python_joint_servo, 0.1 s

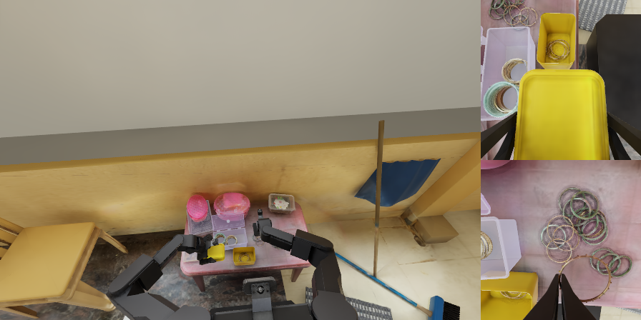R joints -51 19 76 -84 -61 -60 71, 484 -83 126, 21 1 -98, 3 -100 0, 3. L joints 49 -52 -70 90 50 -51 -35, 373 186 168, 1 -58 -81, -100 -2 1, 89. Camera -49 53 1280, 70 -4 -71, -7 -100 -2
right.servo_j([-0.897, 0.330, 1.319, -1.467, -1.057, -1.042, 1.231])
right.gripper.move(0.003)
left.servo_j([0.857, -0.910, -1.214, 1.574, 0.869, -0.894, -0.604])
left.gripper.move(0.089)

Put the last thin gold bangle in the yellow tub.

right.servo_j([-0.871, 0.290, 1.354, -1.502, -1.034, -1.114, 1.239])
right.gripper.move(0.000)
left.gripper.move(0.048)
